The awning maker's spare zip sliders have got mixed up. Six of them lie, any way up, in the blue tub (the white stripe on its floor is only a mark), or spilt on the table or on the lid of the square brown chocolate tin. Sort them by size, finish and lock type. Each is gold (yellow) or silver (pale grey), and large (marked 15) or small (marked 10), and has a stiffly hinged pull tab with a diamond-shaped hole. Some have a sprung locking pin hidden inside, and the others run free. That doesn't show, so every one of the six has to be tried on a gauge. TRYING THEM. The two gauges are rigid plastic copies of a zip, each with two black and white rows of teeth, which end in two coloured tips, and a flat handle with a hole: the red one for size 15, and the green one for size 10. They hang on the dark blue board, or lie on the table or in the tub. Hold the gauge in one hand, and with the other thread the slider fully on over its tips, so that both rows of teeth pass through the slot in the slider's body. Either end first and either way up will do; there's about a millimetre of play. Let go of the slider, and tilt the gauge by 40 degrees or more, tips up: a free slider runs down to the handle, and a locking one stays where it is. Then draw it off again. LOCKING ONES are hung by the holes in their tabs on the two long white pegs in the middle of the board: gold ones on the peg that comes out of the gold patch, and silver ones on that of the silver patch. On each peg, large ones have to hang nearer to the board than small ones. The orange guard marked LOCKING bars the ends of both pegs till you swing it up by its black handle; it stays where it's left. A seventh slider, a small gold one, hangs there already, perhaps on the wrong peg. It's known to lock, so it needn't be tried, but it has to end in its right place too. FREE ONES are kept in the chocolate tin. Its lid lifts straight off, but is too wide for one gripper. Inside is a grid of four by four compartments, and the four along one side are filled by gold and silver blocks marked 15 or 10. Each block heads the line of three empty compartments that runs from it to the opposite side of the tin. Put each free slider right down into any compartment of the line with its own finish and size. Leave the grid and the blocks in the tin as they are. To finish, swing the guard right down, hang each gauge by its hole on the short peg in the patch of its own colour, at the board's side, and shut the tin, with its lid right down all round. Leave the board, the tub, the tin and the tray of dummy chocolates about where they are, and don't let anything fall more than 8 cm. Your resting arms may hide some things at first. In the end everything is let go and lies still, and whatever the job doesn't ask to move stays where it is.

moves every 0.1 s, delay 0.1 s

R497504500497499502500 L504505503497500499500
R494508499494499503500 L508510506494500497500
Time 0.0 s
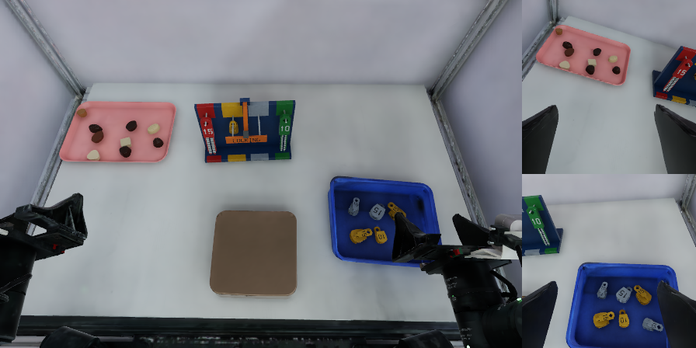C560 R571615300500502600600506500089 L417610301482508598596478519090

R490514500489498506500 L512517511488499495500
R488516500485498508500 L514521515484498493500
R488515499482499511500 L514522516481496491500
R488511497481499513500 L516517516481494489500
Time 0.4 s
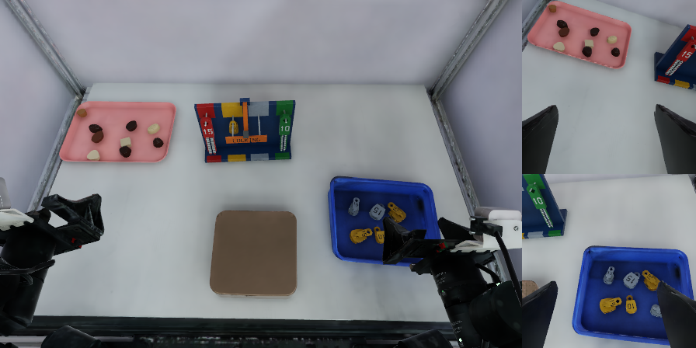C560 R568622301497516599600509502089 L421618305484523596596480521090

R483509494481498515494 L520514515481494487495
R478511491480497517494 L524515514480493487495
R472514488480497518491 L527517512479492487493
R468515486479497518495 L530519510479491487500
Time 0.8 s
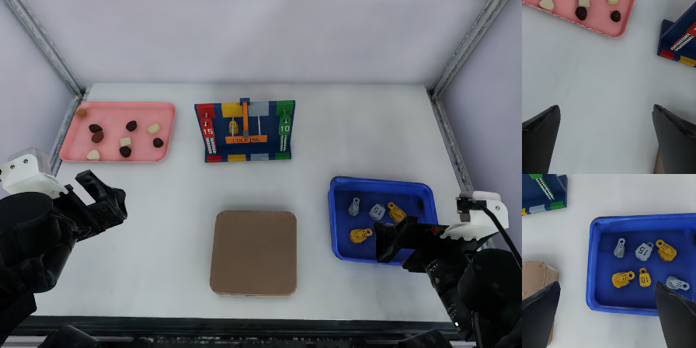C560 R564628300494537593598519499084 L428626311484547587593478529085

R465515484479498518491 L532519508480490488494
R465514483479500517494 L533519507481490488500
R474507487485502514500 L525512504486491490500
R475507487486504512494 L526509503487491490500
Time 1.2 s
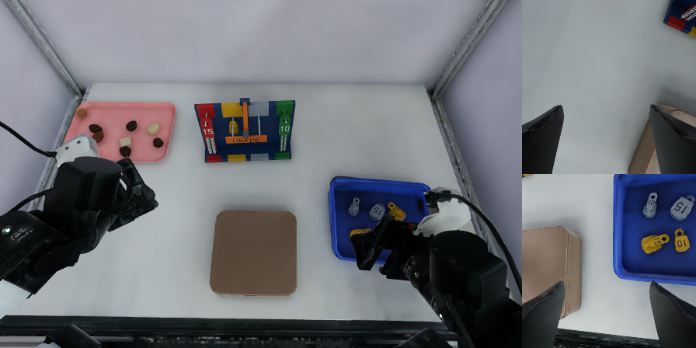C560 R553636296483557581595531498075 L439636314483569571590480540079

R475507487486506511495 L529511503486491490500
R477503489488506510500 L528508503488493491500
R475506489486507509494 L531514503485493491493
R475508489484510509494 L532515502483492490493
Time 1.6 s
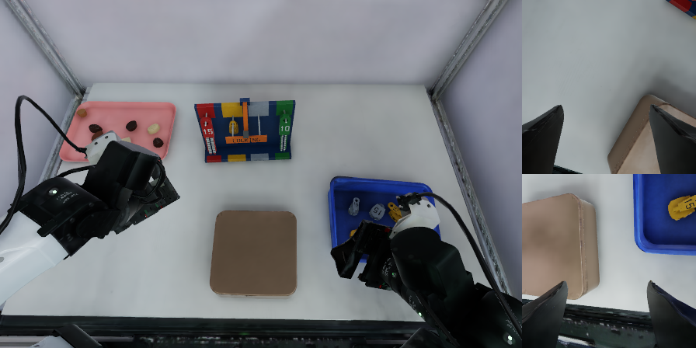C560 R545642291478569569592537492069 L447642316484579559586481548078

R478503491488508508500 L527508503487493491495
R475504490487509508500 L531513503484493491500
R473506490485510509500 L532515501482493491500
R477501493488508508500 L527508502486494492500
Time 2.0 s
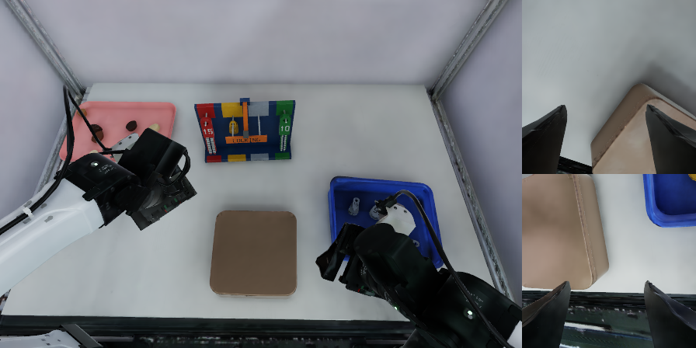C560 R538648287479579558590538480064 L455648318487589544581484556073

R474505492485508509500 L529512501484494492500
R471506490483507510500 L528513498482494491500
R474500491487505510500 L524507500485495493500
R472501491486504510500 L524510501484495493500
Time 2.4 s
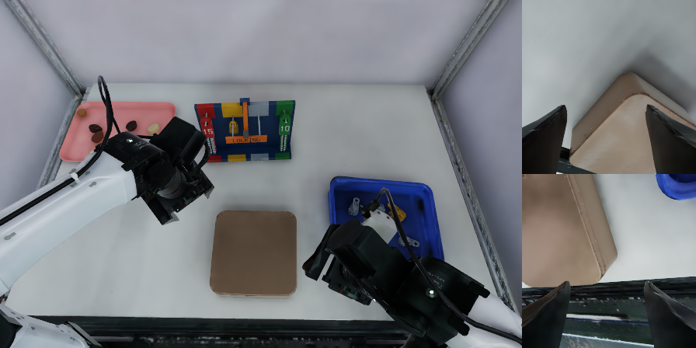C560 R532654285480587545587536467064 L464654320492595529578488562073

R473499493488503511500 L520509498484495494500
R471499494488503511500 L521506500485495493500
R475496496491502510500 L516504499488496495500
R477495498493501509500 L511504497489496496500
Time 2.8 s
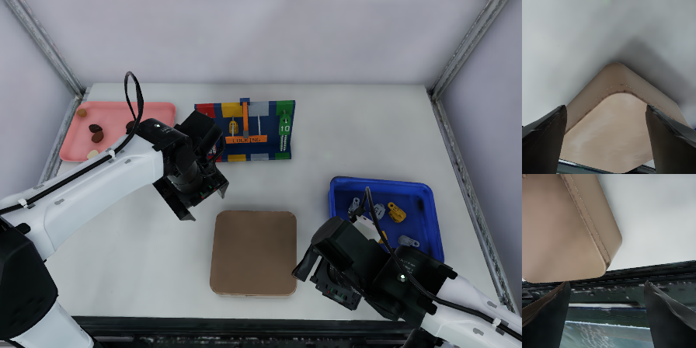C560 R527658282478592532584534459064 L471659322497599516576492565073

R479493499494501509500 L508502497490496496500
R481494500494501508500 L508501499491496496500
R482494501495501508500 L506501500491496497500
R483494502496501508500 L504501500491496498500
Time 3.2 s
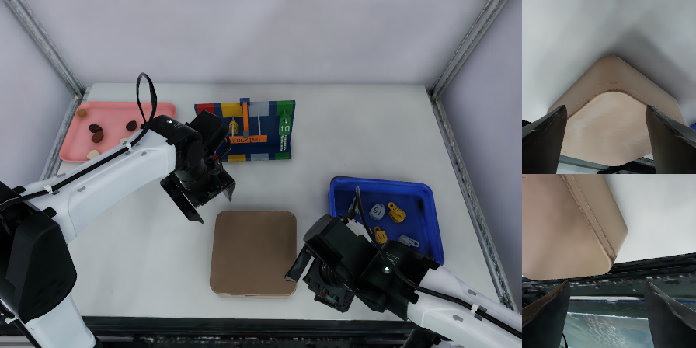C560 R523661280475594525583533455064 L474662321500600507575495566073

R484494502496501507500 L503500501492496498500
R485495502496501507500 L503500500492496498500
R488495502496501506500 L502499500493496498500
R490492503498501505500 L500497499494496499500
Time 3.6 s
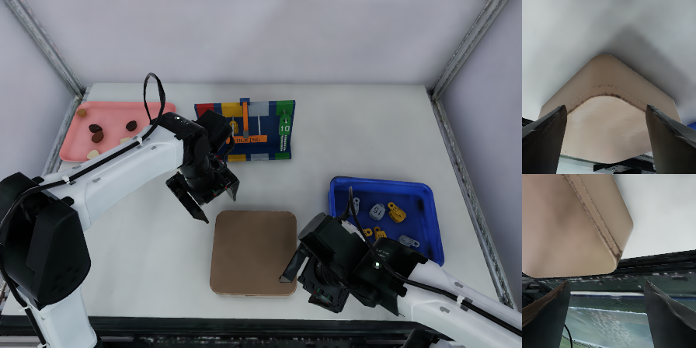C560 R521662279473594520582534454064 L476664322502600502574497567073

R492491504499501504500 L498495499496497499500
R493491504500501504500 L497494499497497500500
R494490504501501504500 L496493500498497500500
R494490505501501504500 L496493500498497500500
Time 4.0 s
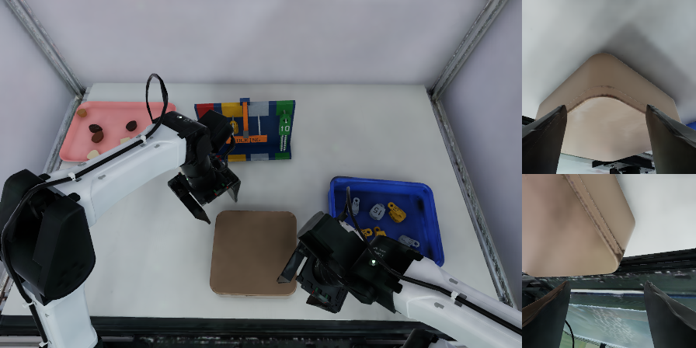C560 R520663279472594517582533453064 L477665322503600499574498568073

R495490505501501503500 L497494500498497500500
R495491504501501503500 L498496500
R497495502 L499498499
hold
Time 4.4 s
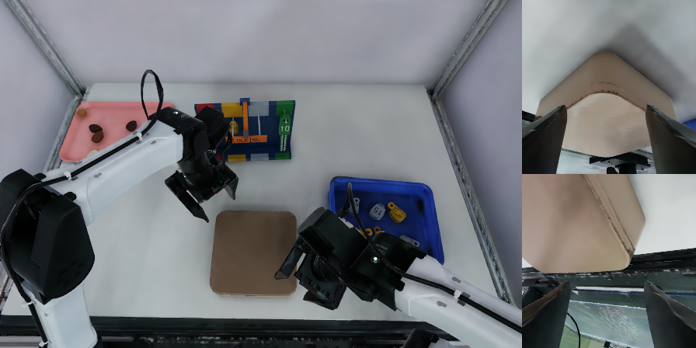C560 R518660280469593519580536452064 L476663322503600498572499570073

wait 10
R501501499
R501501499
R501501499
R501502499
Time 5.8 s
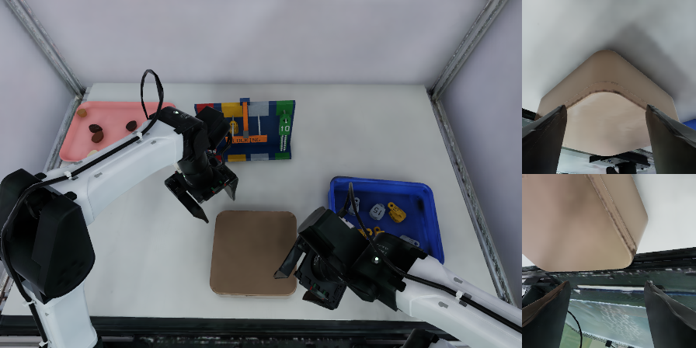C560 R518660280468593519580537452064 L476663322503600497572500570073

R501502499
R501502499
R499507499500499499500 L501506499
R496512498500497499500 L501511498
R495515498500496499500 L502514497
R495513499500497499500 L501514497
R496513499 L501515496
R496513498 L502514497
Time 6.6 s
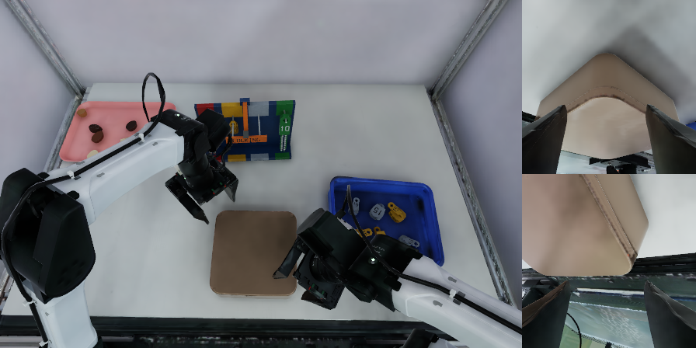C560 R518662281468593519579538452064 L476665322503600497572500570073

R497515498500497499500 L502515496
R497516497499497498500 L503515497
R497516498499497499500 L503515496
R497512498 L503513496
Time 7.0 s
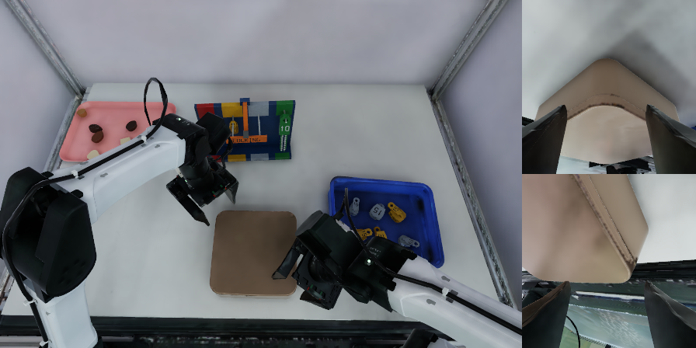C560 R517665281468593519579538453064 L476668322503600497572500570073

R498509497 L503510496
R498506497 L503507496
R498506497500497499500 L503506496
R499506496499497498500 L502506496
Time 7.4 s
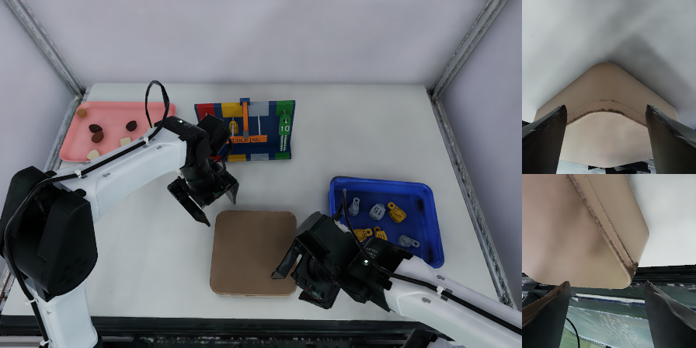C560 R517666281467592520579538453064 L476669322503600498571500570073

R499506496499497498500 L502506496
R500505496499498498500 L501505496
R500504497 L501504497
R500502498 L501502498
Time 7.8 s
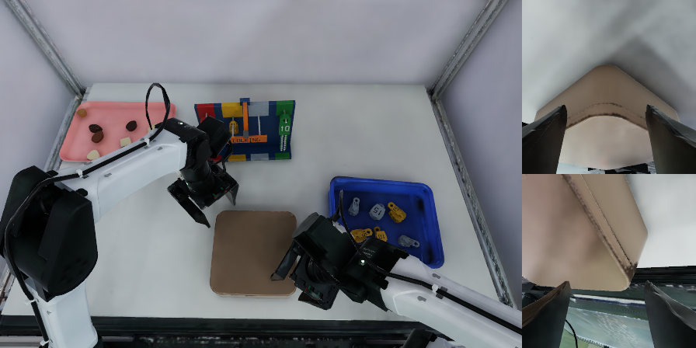C560 R517667281468593519580537453064 L476670321503600497571500570073

hold
hold
hold
hold
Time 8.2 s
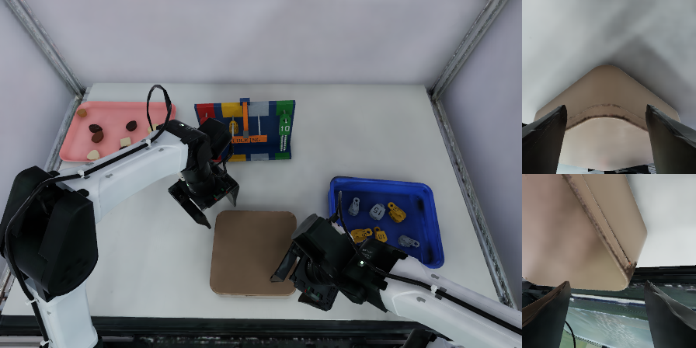C560 R516667280468593518581537454064 L476671321503600497571500570073

hold
R498500500500502500500 L503499497500501500500
R495500500501504501500 L507499493500502500500
R494500502501504501500 L508499492
R495499505501504500500 L508499492
R497499508501504500500 L505498495
R497498508501504500500 L503497498
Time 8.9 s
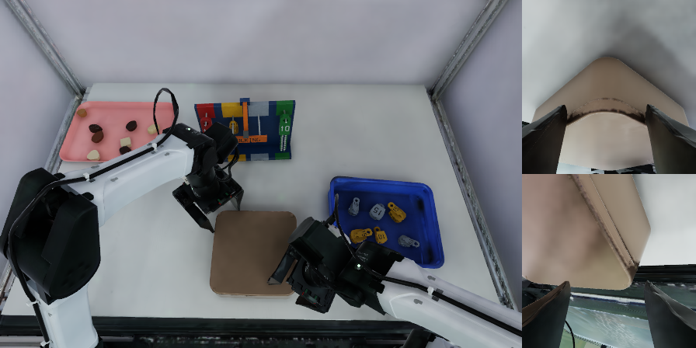C560 R515668279467593518581537455064 L479671318502600496573501569073

R495495510502504501500 L503496498
R493492512503504502500 L504496496
R491489515504505504500 L505496494499501499500
R488486517505505505500 L506495492499501498500
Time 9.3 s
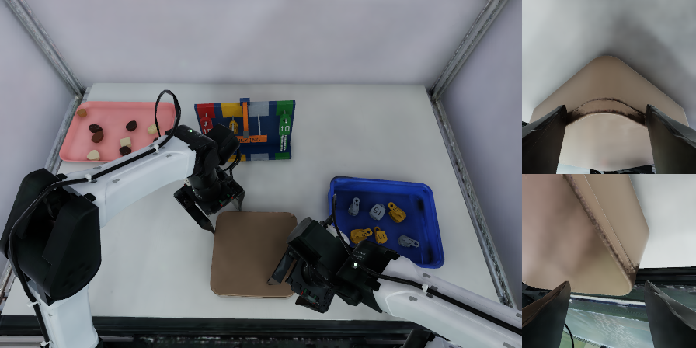C560 R515669279468593517581536454064 L479672318502600496572501569073

R486483520507505506500 L507494491498501497500
R485481522507505507500 L508494489497501497500
R482478524508506508500 L509494487496502496495
R480475527510506510500 L510494485495502495495
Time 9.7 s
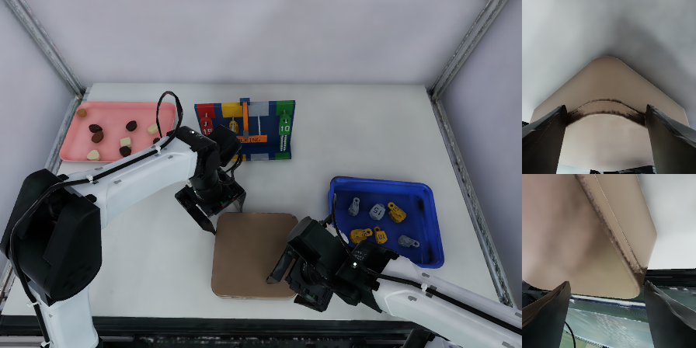C560 R514669280467593518581537454064 L480672317502600496573501569073

R480475527510506510500 L510494485495502495495
R480475527510506510500 L511493485495502495507
R480476527510506510500 L510493485495502495500
R480475527510506510500 L511493486495502495500
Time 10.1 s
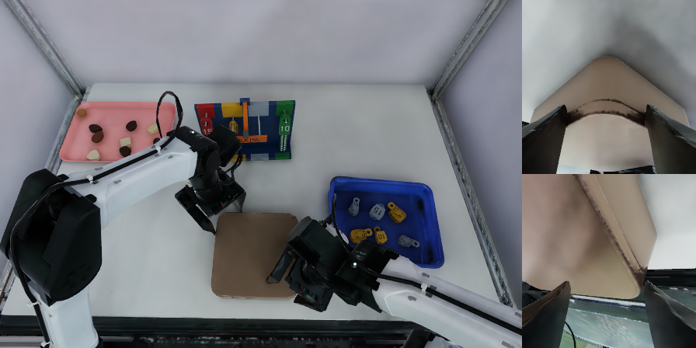C560 R514669280467593518581537454064 L480672317502600496573501569073

R480475527510506510500 L511494486496502495500
R480476527510506510500 L511494486496502495500
R478463528511505511500 L513482490498502494500
R475452529513504513500 L515470493500502492500
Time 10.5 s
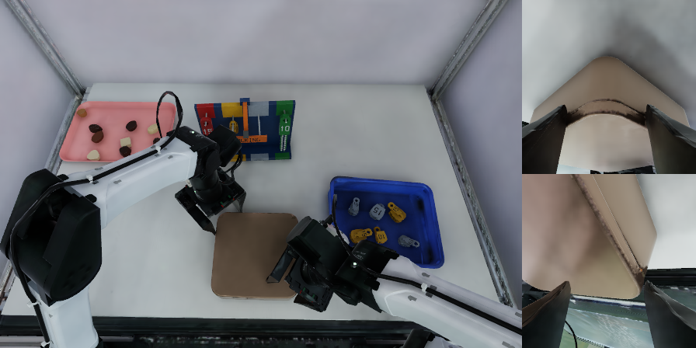C560 R514668280468593518580537453064 L480672317502600496573501569073

R475448528513503513500 L514465493500502492500
R475448526513503514500 L514460492499502492500
R473454524513503514500 L512461491498502492500
R471460523512502514500 L509465490498501492500
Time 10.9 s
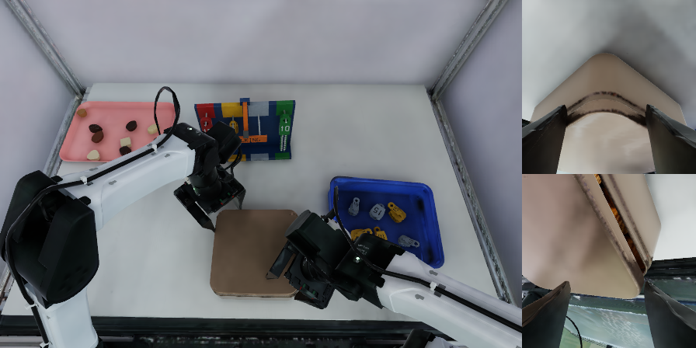C560 R514663281469593519580536453065 L480668318502600499573500569073

R470465523511502513500 L507470489497501492500
R468467522510502513500 L505472489497501492500
R468469522510502513500 L505473489497501492500
R469472521509502512500 L506474489497502492500
